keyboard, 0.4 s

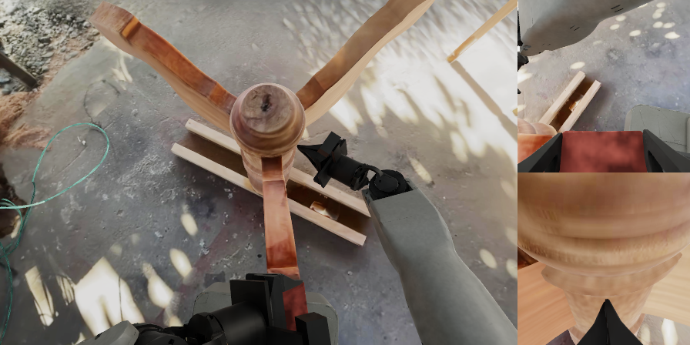R 75 623 205, -76 36 55, 59 0 81, 0. L 37 412 -96, 70 71 8, 11 0 -99, 62. Camera 1260, -4 97 23, 100 5 0

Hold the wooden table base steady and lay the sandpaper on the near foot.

R> d1 L> f5 x8
